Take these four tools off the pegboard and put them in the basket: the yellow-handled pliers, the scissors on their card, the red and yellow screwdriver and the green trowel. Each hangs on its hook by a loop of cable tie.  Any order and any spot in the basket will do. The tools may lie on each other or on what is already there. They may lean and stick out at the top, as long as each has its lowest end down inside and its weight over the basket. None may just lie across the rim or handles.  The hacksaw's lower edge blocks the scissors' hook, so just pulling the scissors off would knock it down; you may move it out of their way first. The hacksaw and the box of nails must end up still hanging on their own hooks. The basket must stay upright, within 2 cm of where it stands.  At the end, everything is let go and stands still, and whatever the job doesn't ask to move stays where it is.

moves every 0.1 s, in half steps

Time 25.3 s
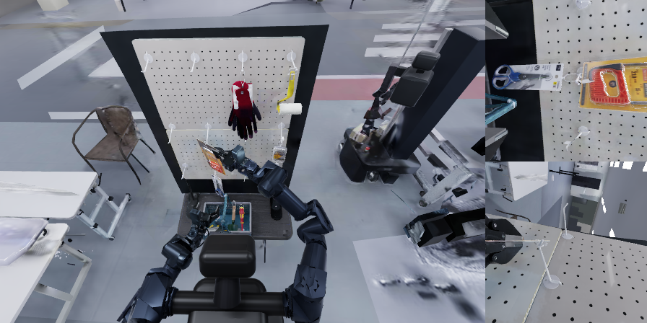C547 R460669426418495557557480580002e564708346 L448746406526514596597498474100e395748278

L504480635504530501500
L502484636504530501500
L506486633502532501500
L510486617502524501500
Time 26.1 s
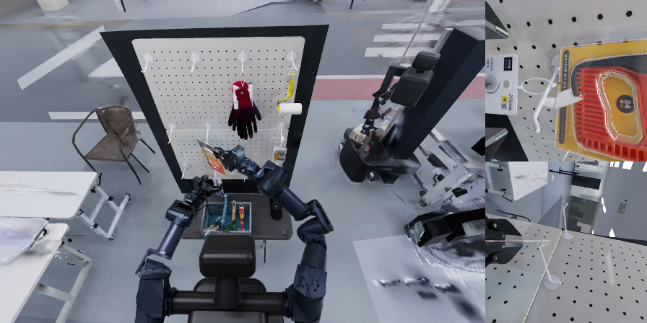C547 R460669426418495557557480580002e564708346 L454744445552513584585499447100e401742316

L514500523
L505502511
L501502504
hold
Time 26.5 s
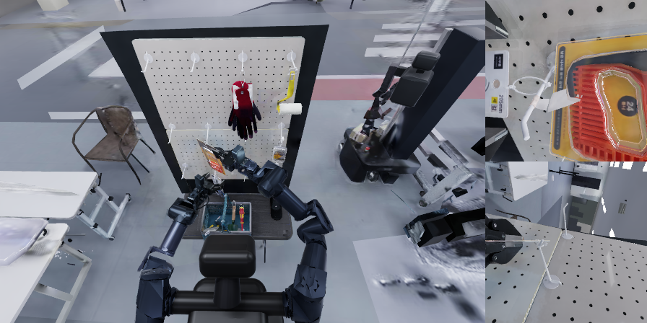C547 R460669426418495557557480580002e564708346 L456744447552513584585499447100e403741319

hold
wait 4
L498502501500500500460
L500500500500500500460
L500500500500500500460
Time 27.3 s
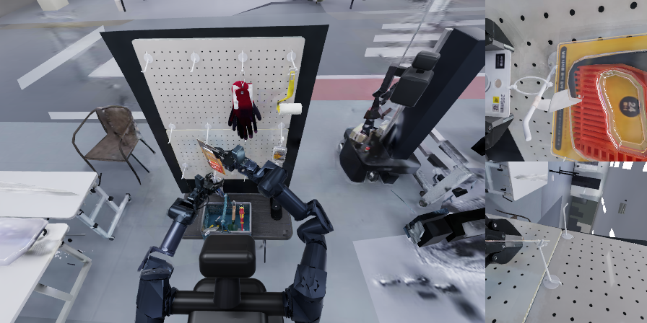C547 R460669426418495557557480580002e564708346 L455744447552513584585499447073e403741319

L500500500500500500460
L500500500500500500460
L500500500500500500460
L498498501500494500490
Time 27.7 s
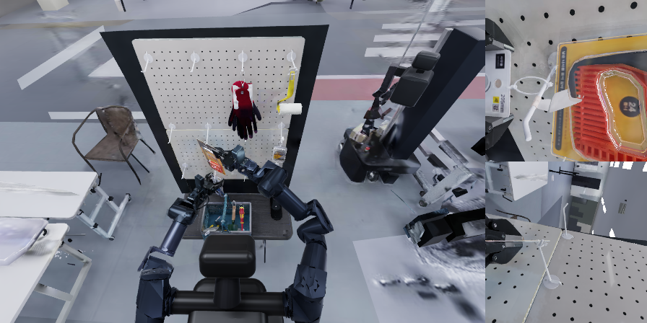C547 R460669426418495557557480580002e564708346 L455744447552513585585499448073e403741319

L496496501501490502490
L494492502501480504490
L490488503503472505490
L494486500504470507490
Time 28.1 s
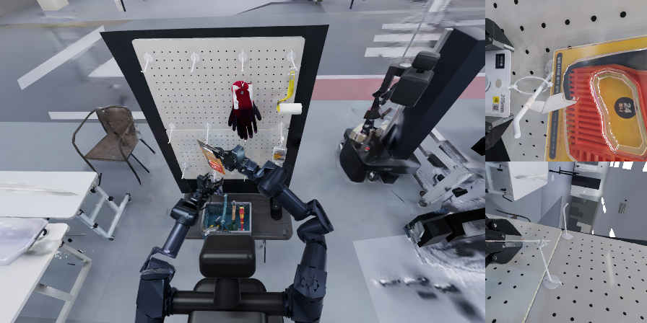C547 R460669426418495557557480580002e564708346 L453743448537514592593503462073e405743317

L493486498502468508490
L495484497502470506490
L498484499503472505490e516502504
L500490492503480503490e502500501
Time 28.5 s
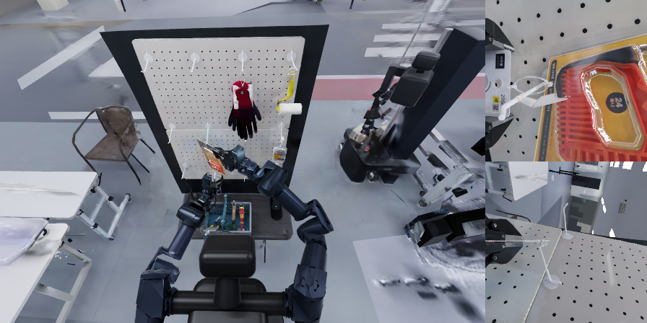C547 R460669426418495557557480580002e564708346 L451741448517514598598508482073e409745317

L502492485501488504490
L499494473501494502490
L503500464
L502502458
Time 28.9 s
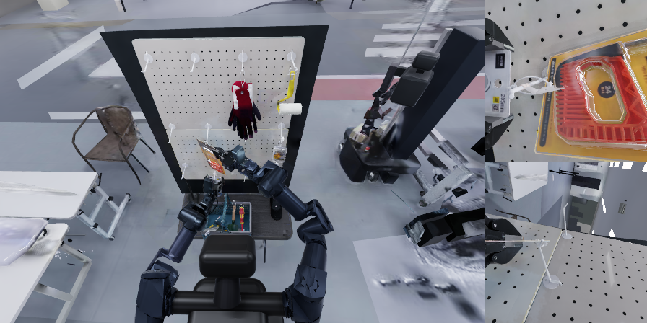C547 R460669426418495557557480580002e564708346 L452739443512514598599510487073e408746314

L500502459e473504474
L500496461e471502476
L501492463
L503494456
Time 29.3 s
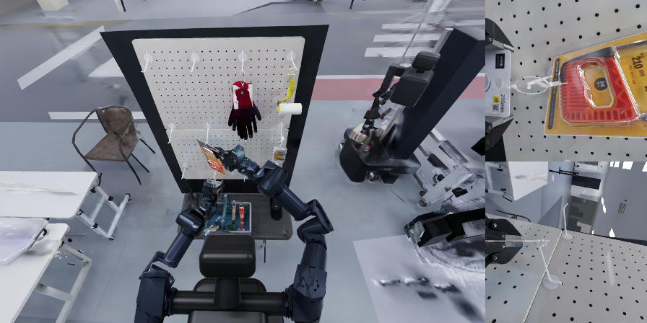C547 R460669426418495557557480580002e564708346 L453738435512514598599509487073e404747309

L501498450
L498500459
L496502470
L494500485
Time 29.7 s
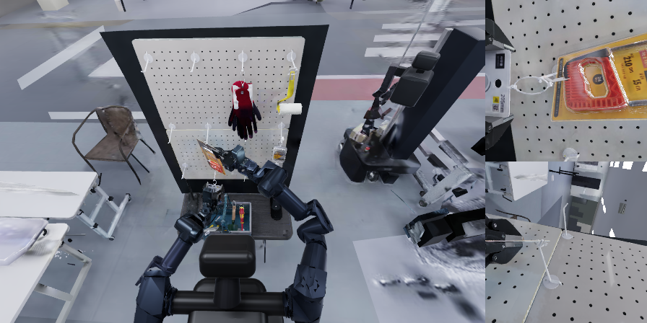C547 R460669426418495557557480580002e564708346 L453738428512514598599509487073e402748304

L497502495
L496500499
hold
hold
L496498501
L496498501
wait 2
R500500500498500501499 L488504493496494499490
R499500498 L478510487489488497490
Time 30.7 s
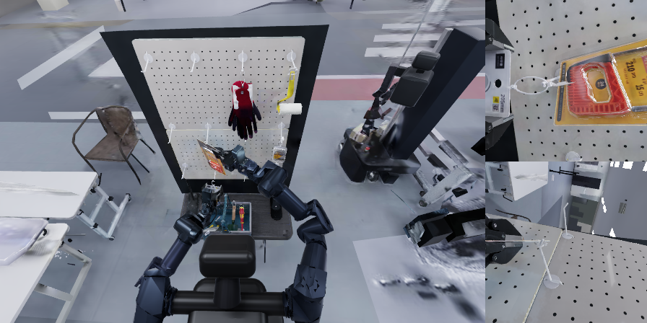C547 R460669426418495557557480580002e564708346 L451739427509517598599509489073e403748304

R498498499495500503499 L466528482480480493490
R497498497491500506499 L456544481473474492490
R495500495489498507499 L465574499469478492490
R495500495491498506499 L476596521470484489490
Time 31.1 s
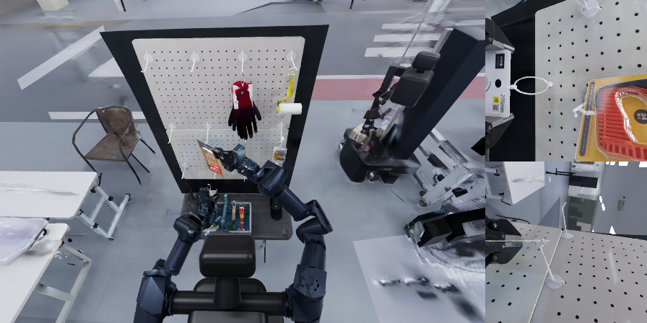C547 R460669426418496557557487581002e563709346 L443751425496535594600504503073e408750303

R495500497491500506499 L482614534471488491490e520496530
R497500497491500506499 L485618539471490491490e514490540
R497502497493498506499 L489604536476492494490
R497502497 L496588532480494495490
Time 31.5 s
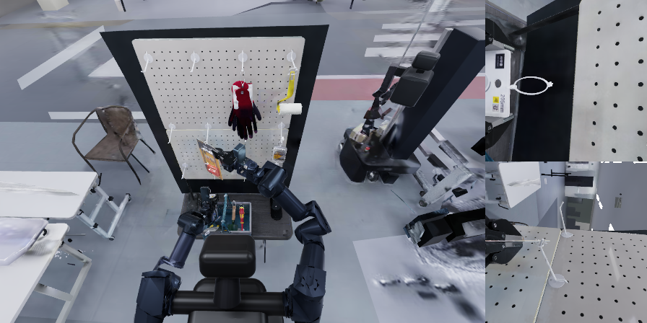C547 R460669426418495557558492581002e562710346 L440774432491553585599500510073e412749309

R497502497 L504570524484498496490
R497504497 L505558519487500497490e496484534
R495504497 L505538513491500498490e487484528
R498504499 L497526511494500502490
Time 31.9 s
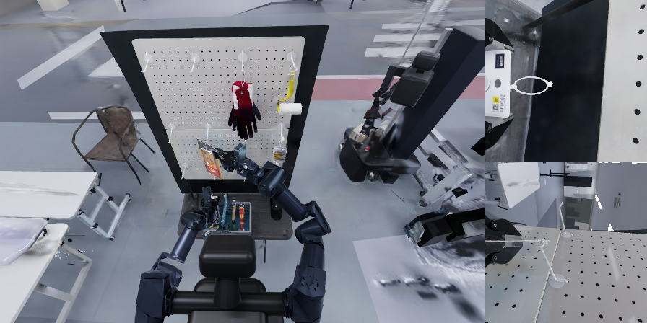C547 R460669426418495557558493581002e562710346 L440785435492560580599498511073e413747314

R498504499 L500510506
R498504499 L503502503
R496504499 L504500501
R495502497 L504500501
R497502497 L504500501
R498502499 L504500501
R498504499 L504498499
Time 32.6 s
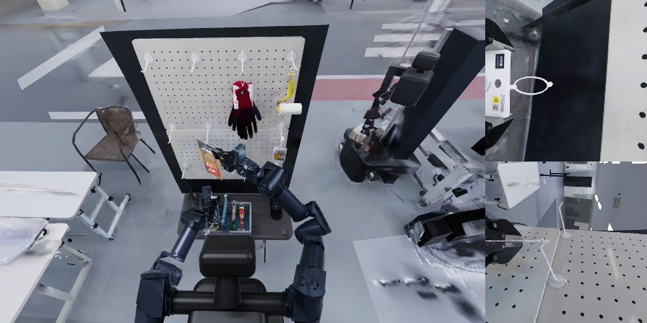C547 R460669426418495557557493582002e562710346 L440786435492560579599499511073e413746315

R498504499
R498502499
R498502499
R498504499
R498504499
R498502499
R498502499
R498504499
R498504499
R498502499
R498502499
R498504499
R498504499
R498502499
R498502499
R498504499
R498504499
R498502499
R498502499498500501540 L500500500500500500520
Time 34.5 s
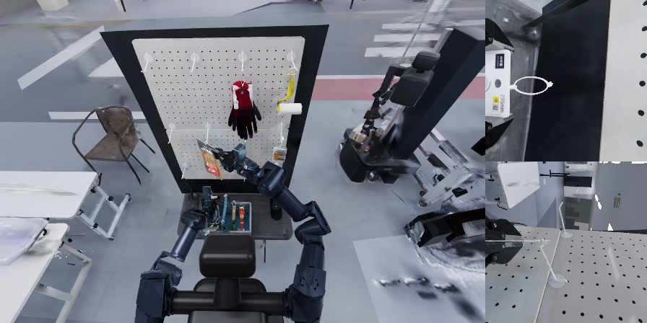C547 R460669426418495557558493582006e562710346 L440785435492560579599499511074e412746315

R498504499498500501540 L500500500500500500520
R504504493500500500540 L500498500500500500518
R510504489500500500529 L499496498500500500506e483494505
R530504480498500499517 L501478487e475494498
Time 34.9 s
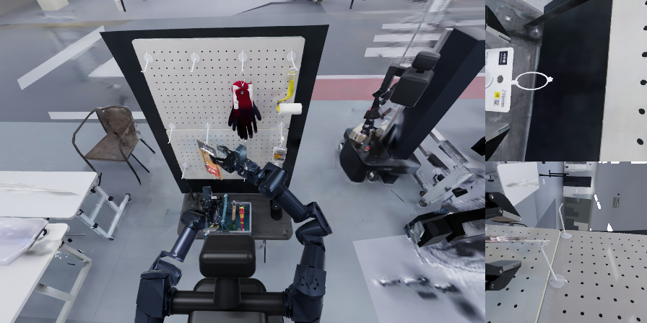C547 R461670424418495557557494582053e564711345 L441785434492561579599498511092e411746315

R546504470498500499508 L496460478
R558502462 L500432461
R559506458 L500416444
R545508468 L497402435
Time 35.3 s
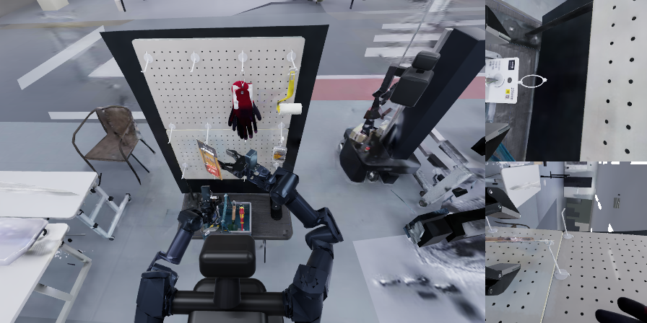C547 R472670417418495557558494582057e573713340 L442771425492561579599499511092e407747312

R532506479 L494404429
R512504491 L485414427e475504474
R505502497 L481424428e475502474
R499504498 L480448447
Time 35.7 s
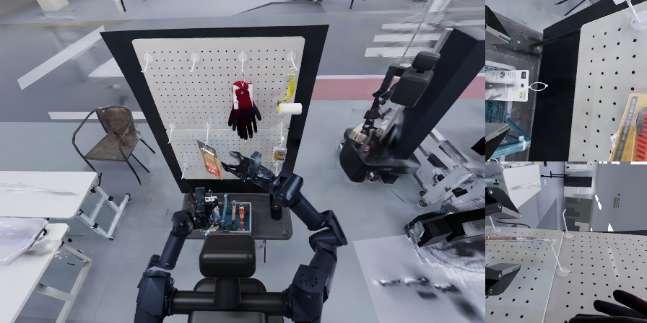C547 R475670415418495557558494582057e576714338 L440754411492560579599498511092e404748307

L487466466
L492486484
L497496495
hold
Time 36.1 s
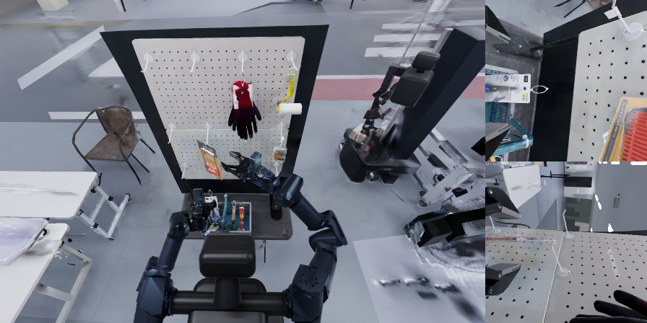C547 R475670415418495557558494582057e576714338 L439751408492560580599498511092e404748305

hold
hold
hold
hold
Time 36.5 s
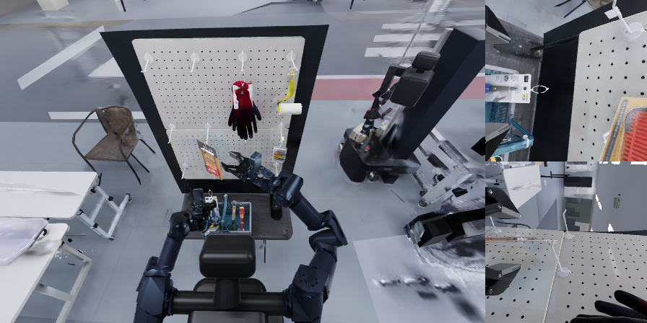C547 R475670415418495557558494582057e576714338 L439751408492560579599498511092e404748305

hold
hold
hold
hold
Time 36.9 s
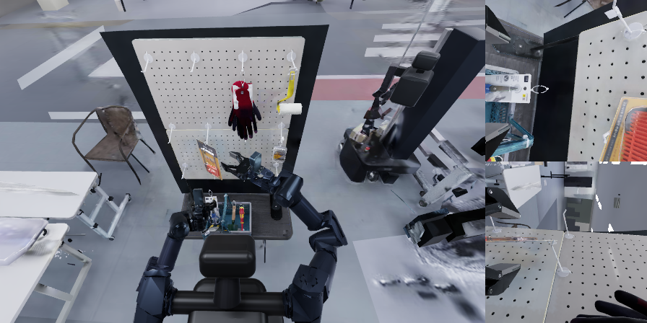C547 R475670415418495557558494582057e576714338 L439751408492560579599498511092e404748305

hold
hold
hold
hold
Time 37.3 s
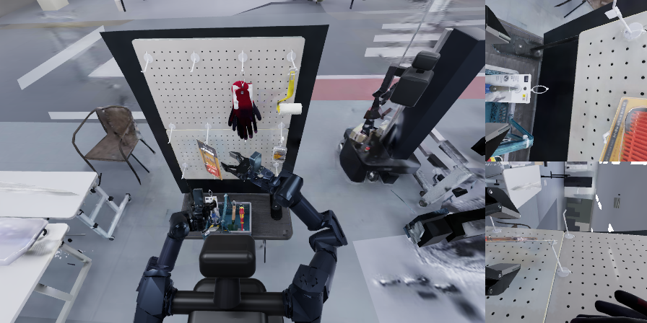C547 R475670415418495557558494582057e576714338 L439751408492560579599498511092e404748305

done
